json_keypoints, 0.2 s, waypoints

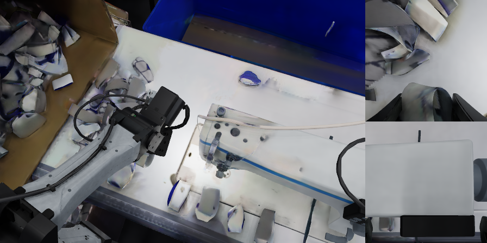R 273 -275 309, 47 0 -89, 1 -100 0, 98. L 292 215 100, 32 23 -92, 13 -97 -20, 44. Camera 46 27 812, 40 15 -90, 36 -93 0
{"right": {"points": [217.0, -275.0, 415.2, 272.2, -215.6, 308.9, 273.4, -333.6, 309.0]}, "left": {"points": [253.8, 187.0, 209.8, 295.9, 184.1, 92.9, 287.9, 246.4, 106.1]}}

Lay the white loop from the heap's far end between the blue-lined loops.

{"right": {"points": [216.9, -275.0, 415.3, 272.1, -215.5, 309.1, 273.3, -333.7, 309.2]}, "left": {"points": [186.0, 155.9, 177.1, 222.4, 141.9, 59.7, 234.5, 200.1, 72.2]}}
